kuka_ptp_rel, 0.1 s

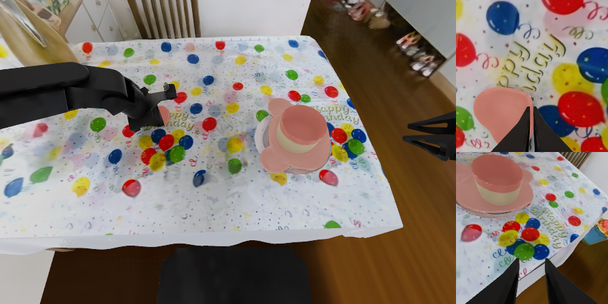R joints 10 57 -15 -96 -39 60 22, 465 -367 123, 56 61 -56, 82 -51 26, 29. L joints 66 -48 -93 87 55 -24 -43, 574 216 20, 23 -28 -93, -94 -32 -14, 4. Torso joints 100. Base. Camera 215 25 473, 50 0 -86, 0 -100 0

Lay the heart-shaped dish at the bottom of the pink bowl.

R: GRIP(30.2)
L: PTP_REL {A1 0.19, A2 -0.10, A3 0.00, A4 0.18, A5 0.27, A6 -0.19, A7 -0.31}
L: GRIP(0.0)
